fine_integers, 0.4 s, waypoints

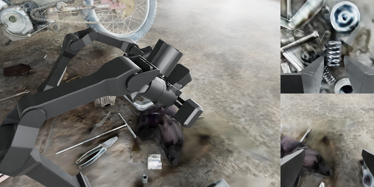R 356 -241 279, 75 2 -67, 2 -100 -1, 86. L 451 182 23, 11 -14 -98, -84 -54 -2, 30. Camera 18 -579 673, 40 69 -61, 87 -50 0
35569,-24127,27902,-28498,-251,-12753,8568,45077,18243,2292,26859,-14621,2570,3042

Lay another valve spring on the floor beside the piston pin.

35575,-24126,27911,-28495,-252,-12759,8562,45079,18240,2157,27000,-14455,2485,1291
